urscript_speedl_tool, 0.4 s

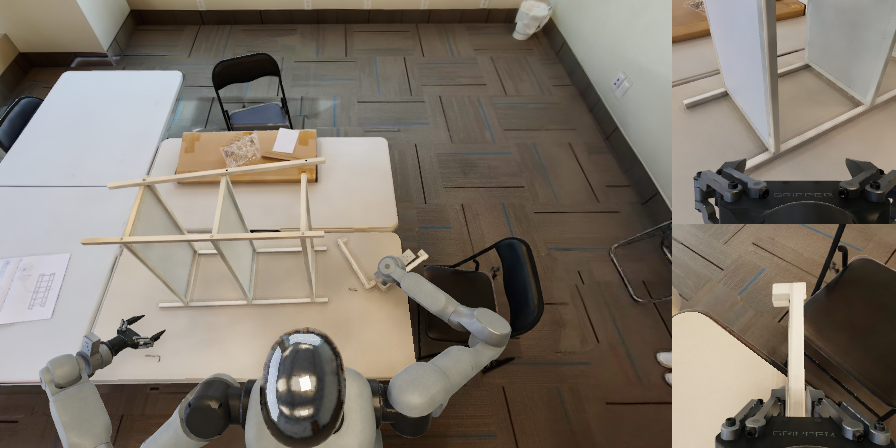R 294 1353 646, 34 86 38, 60 11 -79, 20. L -624 1238 391, 41 59 69, 86 -2 -50, 102. Camera 1387, 1 84 55, 100 -1 0

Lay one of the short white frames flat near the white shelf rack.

speedl(in_tool([0.002, 0.001, 0.000, -0.01, 0.01, -0.01]), a=5) # right
rq_move(255) # right
speedl(in_tool([0.000, 0.000, 0.000, 0.00, 0.00, 0.00]), a=5) # left
rq_move(0) # left
